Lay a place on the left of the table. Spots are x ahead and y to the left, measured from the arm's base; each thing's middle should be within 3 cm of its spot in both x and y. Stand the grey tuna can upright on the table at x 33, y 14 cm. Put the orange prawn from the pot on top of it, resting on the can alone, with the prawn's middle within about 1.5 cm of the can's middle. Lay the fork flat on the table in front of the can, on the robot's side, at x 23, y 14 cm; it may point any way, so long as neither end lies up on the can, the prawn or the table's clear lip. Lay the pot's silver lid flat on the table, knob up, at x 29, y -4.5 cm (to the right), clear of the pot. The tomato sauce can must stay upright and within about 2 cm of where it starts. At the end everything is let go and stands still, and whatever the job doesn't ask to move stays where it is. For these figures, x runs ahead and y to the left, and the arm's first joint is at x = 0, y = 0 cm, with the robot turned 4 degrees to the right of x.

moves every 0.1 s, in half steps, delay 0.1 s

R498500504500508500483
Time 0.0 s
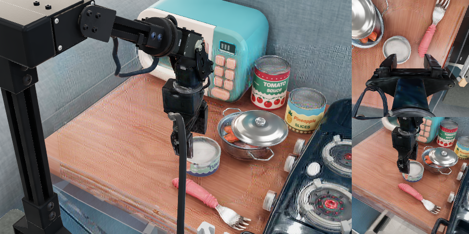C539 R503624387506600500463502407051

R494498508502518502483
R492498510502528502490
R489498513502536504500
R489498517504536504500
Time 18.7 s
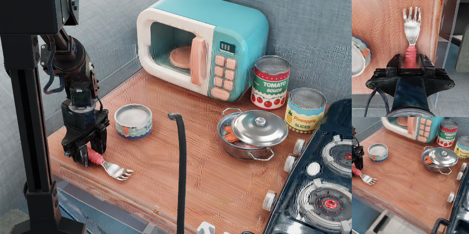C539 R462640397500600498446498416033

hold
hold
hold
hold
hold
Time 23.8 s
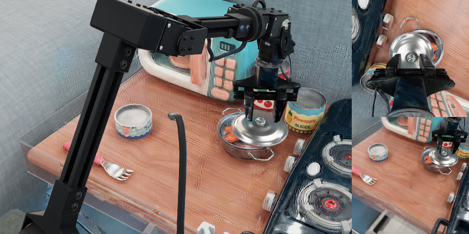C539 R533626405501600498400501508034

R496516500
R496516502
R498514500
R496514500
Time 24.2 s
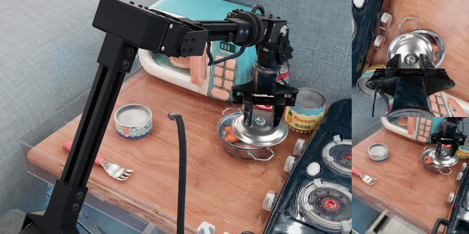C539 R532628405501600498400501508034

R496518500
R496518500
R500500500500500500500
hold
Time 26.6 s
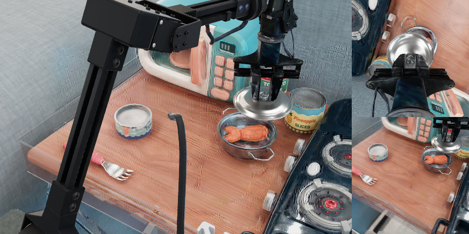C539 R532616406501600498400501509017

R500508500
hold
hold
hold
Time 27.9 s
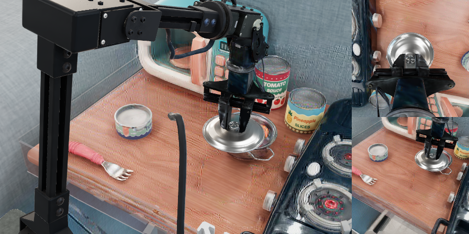C539 R519619390499600497406501535017

R457522444500526500490
R474532463502528498490
R491542482502524498490
R496542490500520500490
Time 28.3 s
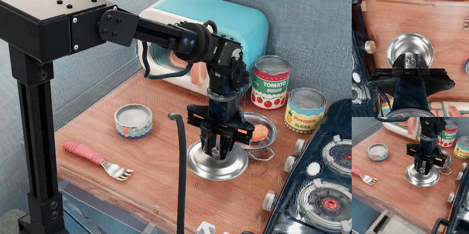C539 R513625382500600498414501551017

R496538490498518502490
R498526494498510502490
R500522494498514502490
R500522494500518500490
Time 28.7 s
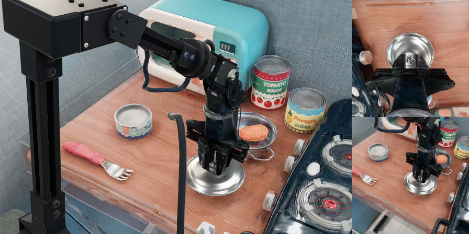C539 R512631381500600498420501560017

R500520494500516500490
R500516494498516502490
R502516494498514502490
R502512496500510500490
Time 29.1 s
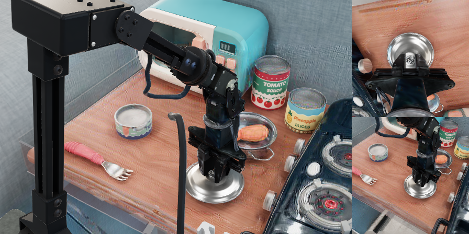C539 R512635381500600498427501568017

R500510500
R498512504
R498508504500502502514
R498504502500502502514
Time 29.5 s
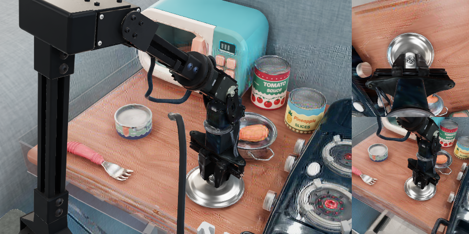C539 R512637381500600498429501570018

R500502500498500500511
hold
hold
hold
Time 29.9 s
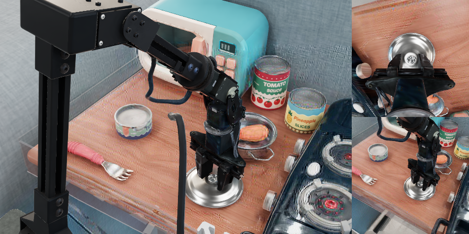C539 R512637381500600499429501571030

hold
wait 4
R500482500
R500462500
R509440512502518500519
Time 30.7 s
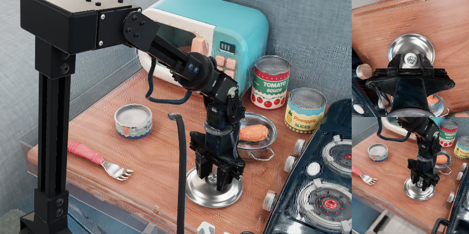C539 R511637380498600497430501571030

R519424527504534496519
R532438547506534494510
R539456558506534496500
R524476541502520498500
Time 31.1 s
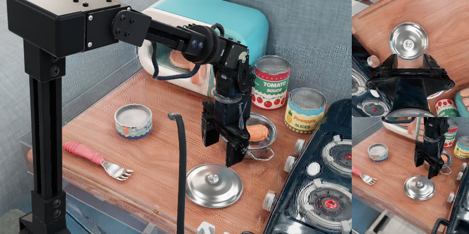C539 R515626384499600498446501584048

R524494541500520500500
R533496555500530500500
R526498543500520498500
R522504535500516500500
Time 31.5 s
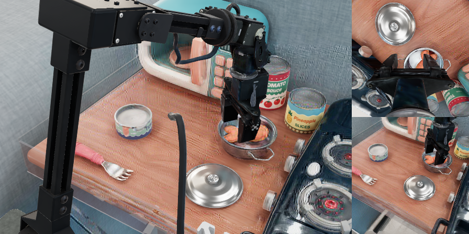C539 R521623395499600499466501594048

R522500539500522500500
R524500539502520498500
R515502527500512500500
R509504522500512500500
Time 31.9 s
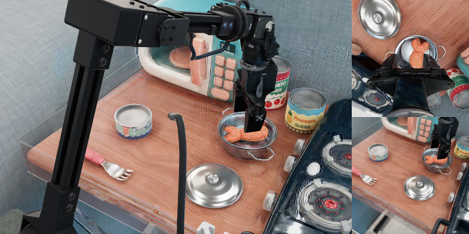C539 R525624401499600498480501598048

R509504522500516498500
R509504520502514498500
R505502518502510500500
R505502514500512500500
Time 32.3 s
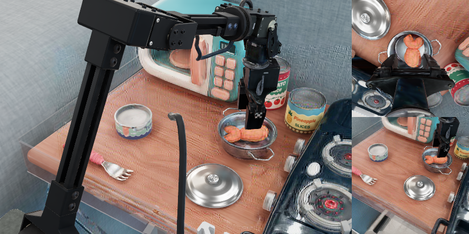C539 R527626405499600498491501600048

R504498510500508500500
R502500502
R504504498
R504504496
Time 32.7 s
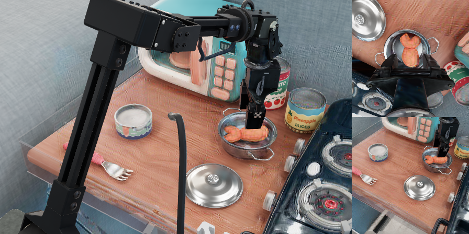C539 R527627406499600498495502600048

R504500496
R504496498
R502496500
R504496500
R504494500
R504496500
R502496500
R502494500
R504494500
R504494500
R502496500
R502496500
R502494500
R502494500
R504494500
R502494500
R504496500
R502494500
R502494500
R502494500
R504494500
R504494500
R504496500
R504496500
R502494500
R502516500502502498500
R502538498502506498500
R500548496
R498548496
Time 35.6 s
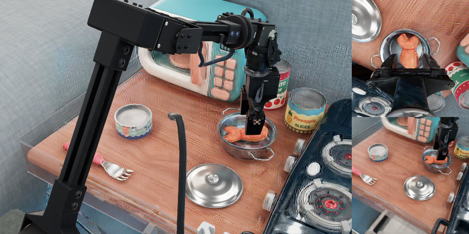C539 R528632407500600499497501600048

R500534496
R500524496
R502510498500500500460
R502502498500500500460
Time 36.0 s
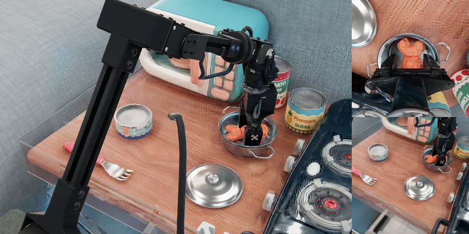C539 R528639406499600498497502600043

R502498498500500498463
R502498498502500498465
R500496500502500500465
R500496498500500500465
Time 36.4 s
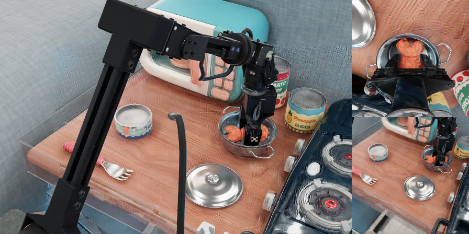C539 R528639406499600499497501600036

R504484502
R508472508
R508454506
R508438506
R502416500
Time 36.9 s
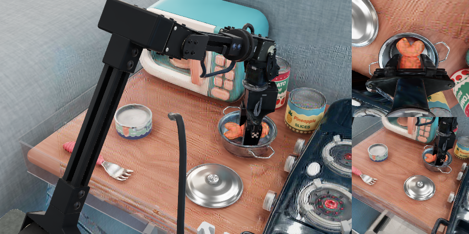C539 R528636406497600496497504600036

R500392496506500496490
R502428498506500496490
R506472502506500494490
R504500500
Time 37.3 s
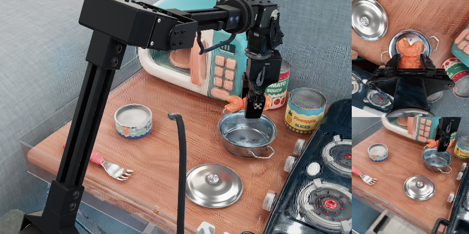C539 R527623406499600498497502600036

R502506500
R502508502
R502508498
R502504498
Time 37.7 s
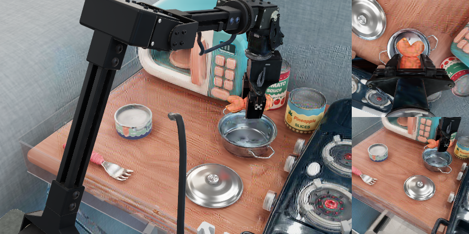C539 R528624407499600499497501600036

R502500498
R502496498
R502496498
R502496498
R502496498
R502496498
R502496498
R502496498
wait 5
R470500507500494500490
R443500513500488500490
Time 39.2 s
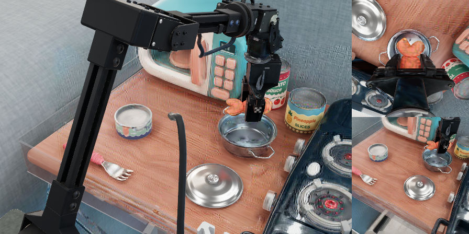C539 R527625406499600498497502600036

R427496517500482500490
R421492524502478500490
R423492522502478500490
R425494520502478500490
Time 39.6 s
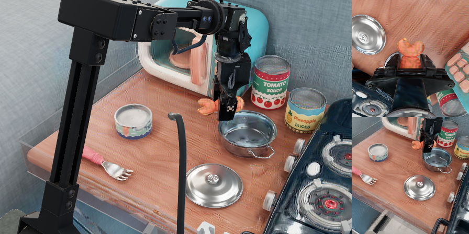C539 R515625408498600498487502599036

R421494522502478500490
R425494522500478500490
R423496522500476500490
R421498520502478500490
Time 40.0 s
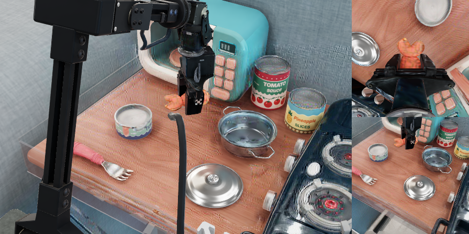C539 R501625412498600498473502596036

R423498518502478500490
R429504517500478500490
R439510515500480500490
R448514510500482500490
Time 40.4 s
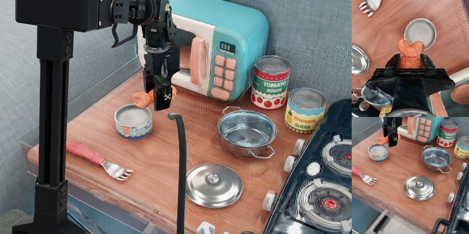C539 R488625415499600498461501592036

R460512508500486500490
R472516503500488498490
R480520501500490500490
R486520499498490500490
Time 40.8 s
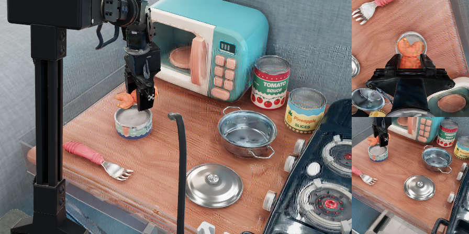C539 R481627417499600500454500589036

R490518498498492500490
R490514500498492500490
R496514500
R500516502
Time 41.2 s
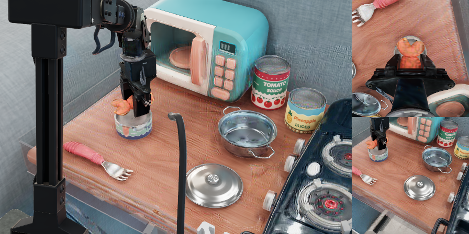C539 R480630417499600499451500587036

R504514502
R502510500498498500514
R502504500500498500514
R502502500500498500511
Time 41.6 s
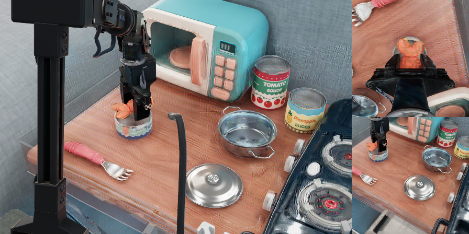C539 R480632417499600499450501586037

hold
hold
hold
hold
